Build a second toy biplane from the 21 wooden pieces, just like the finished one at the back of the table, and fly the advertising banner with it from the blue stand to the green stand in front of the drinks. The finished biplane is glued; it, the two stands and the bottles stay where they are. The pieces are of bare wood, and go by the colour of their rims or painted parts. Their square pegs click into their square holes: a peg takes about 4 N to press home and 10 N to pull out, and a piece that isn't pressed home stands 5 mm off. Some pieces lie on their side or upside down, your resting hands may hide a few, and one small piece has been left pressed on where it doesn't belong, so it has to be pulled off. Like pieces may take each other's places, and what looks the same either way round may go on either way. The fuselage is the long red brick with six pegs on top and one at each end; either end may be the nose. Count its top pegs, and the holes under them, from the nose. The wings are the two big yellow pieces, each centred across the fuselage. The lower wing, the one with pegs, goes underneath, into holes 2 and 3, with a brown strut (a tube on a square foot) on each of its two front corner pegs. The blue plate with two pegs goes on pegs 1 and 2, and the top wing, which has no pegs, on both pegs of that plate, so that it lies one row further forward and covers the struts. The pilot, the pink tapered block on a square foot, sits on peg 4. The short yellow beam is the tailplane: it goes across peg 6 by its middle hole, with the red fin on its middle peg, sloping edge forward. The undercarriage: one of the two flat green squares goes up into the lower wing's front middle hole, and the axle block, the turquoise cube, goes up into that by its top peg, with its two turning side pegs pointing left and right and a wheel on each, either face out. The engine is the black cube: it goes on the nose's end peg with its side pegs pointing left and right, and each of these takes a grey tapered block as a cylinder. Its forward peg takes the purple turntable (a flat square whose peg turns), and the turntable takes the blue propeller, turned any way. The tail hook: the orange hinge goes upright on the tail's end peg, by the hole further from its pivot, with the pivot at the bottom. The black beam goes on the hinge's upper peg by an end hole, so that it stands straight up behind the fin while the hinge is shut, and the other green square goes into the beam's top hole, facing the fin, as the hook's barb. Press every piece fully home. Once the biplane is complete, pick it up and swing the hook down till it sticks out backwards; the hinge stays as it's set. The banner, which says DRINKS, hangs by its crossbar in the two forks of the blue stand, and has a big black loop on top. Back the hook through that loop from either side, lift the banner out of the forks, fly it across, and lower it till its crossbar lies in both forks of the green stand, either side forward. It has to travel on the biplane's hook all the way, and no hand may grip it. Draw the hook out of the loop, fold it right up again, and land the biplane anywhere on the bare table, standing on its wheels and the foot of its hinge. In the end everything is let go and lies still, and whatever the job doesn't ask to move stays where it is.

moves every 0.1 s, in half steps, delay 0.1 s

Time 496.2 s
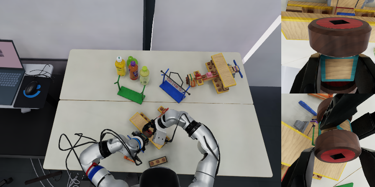C563 R505727307440577480420442517051e563684286 L505727308537579550423495564031e446695276

R501492502 L497504499
R500490504 L497504499
R502490503 L497504499
R502490503 L497504499
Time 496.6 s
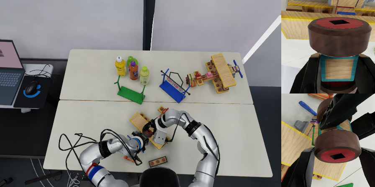C563 R505726307440577480420442517051e563684286 L505727308537578550423495564031e446695276

R502490503 L496504498
R502490503 L498504497
R500490504 L498504497
R499492503 L497504499
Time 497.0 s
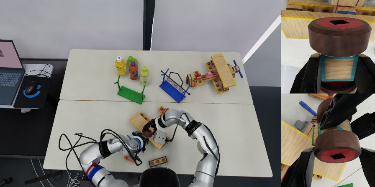C563 R505726307440577479420442517051e563684286 L505726308537578550423496564031e446695276

R499492503 L497504499
R499492503 L496504498
R499494503 L498504497
R499496503 L496506498
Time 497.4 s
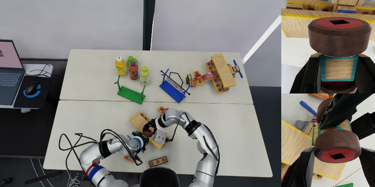C563 R505726307440578479420443517051e563684286 L505726308537578550423496564031e446695276

L495506496
L495506496
R500498500 L498504497
R502500499 L500502500
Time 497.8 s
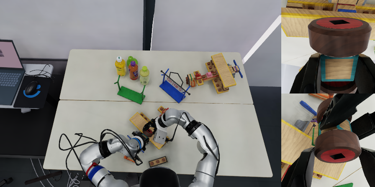C563 R505726307440578479420443516051e563684286 L505726308538578551423496564031e446695276

R502500499500500500519
R499502498499500498519 L498504497
R498506497499500498514 L500502496
R496508493 L504500495
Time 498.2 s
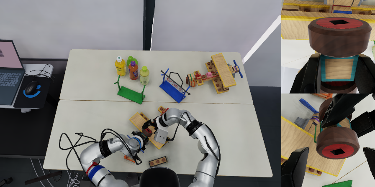C563 R506724308440578481420443517068e563683286 L504726309535578551423493564031e446694276

R496508493 L505500497
R497510495 L507500496
R498508497 L507498496
R512496509 L505498497
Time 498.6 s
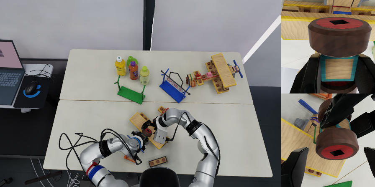C563 R506725308440578480420442517069e563683286 L504726309535579551423493563031e446694276

R527484521 L503500498
R533480522493514504500 L501498502
R527478516486528511500 L499498503
R520486509481538514500 L494494518
